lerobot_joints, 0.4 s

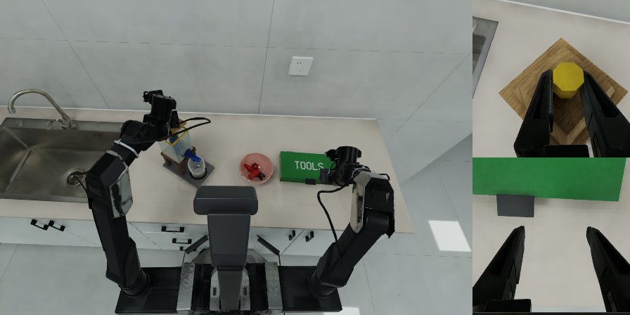R joints -12 95 -58 19 4 -8, 342 -387 111, 39 -2 -92, -3 -100 1, 50. L joints -24 107 -114 39 28 -19, 474 231 322, 78 15 -60, 19 -98 0, 22. Camera -95 -14 981, 52 -1 -85, 0 -100 1
{"right_j1.pos": -11.6, "right_j2.pos": 95.3, "right_j3.pos": -57.5, "right_j4.pos": 19.1, "right_j5.pos": 4.2, "right_j6.pos": -8.0, "right_grip.pos": 47, "left_j1.pos": -23.7, "left_j2.pos": 106.6, "left_j3.pos": -114.2, "left_j4.pos": 38.9, "left_j5.pos": 28.3, "left_j6.pos": -18.9, "left_grip.pos": 21}

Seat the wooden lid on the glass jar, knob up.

{"right_j1.pos": -11.6, "right_j2.pos": 95.3, "right_j3.pos": -57.5, "right_j4.pos": 19.1, "right_j5.pos": 4.2, "right_j6.pos": -8.0, "right_grip.pos": 47, "left_j1.pos": -23.6, "left_j2.pos": 107.1, "left_j3.pos": -114.4, "left_j4.pos": 39.2, "left_j5.pos": 28.1, "left_j6.pos": -19.8, "left_grip.pos": 0}
